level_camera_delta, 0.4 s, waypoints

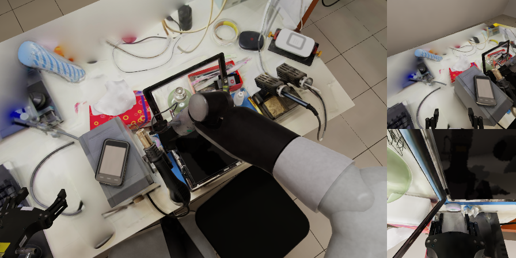R -84 711 138, -53 83 -15, 33 5 -94, 50. L -284 514 -12, 3 71 71, 100 0 -4, 69. Camera 756, 3 97 24, 100 -3 0

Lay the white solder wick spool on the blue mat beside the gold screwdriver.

R477506500502498498501 L500500500500500500501
